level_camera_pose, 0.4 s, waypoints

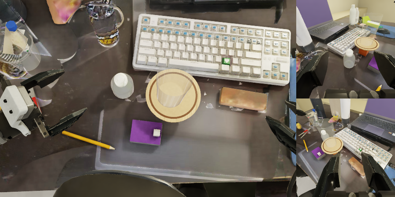R 212 505 94, -56 42 71, 78 1 62, 35. L -142 567 145, 83 16 53, 53 0 -85, 79. Camera 729, 0 97 23, 100 0 0
R553626273444542571578501562035 L464642286583516553553500415079

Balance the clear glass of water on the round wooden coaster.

done
